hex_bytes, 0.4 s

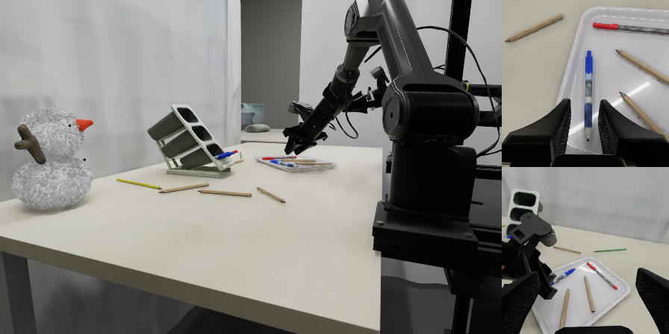R 299 -16 1011, -94 22 28, 25 -15 96, 100. L 131 121 969, -46 72 52, 82 12 57, 30. Camera 181, 0 18 98, 100 0 0

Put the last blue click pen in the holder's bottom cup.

8008008008008008000006D582F91E800800800B20
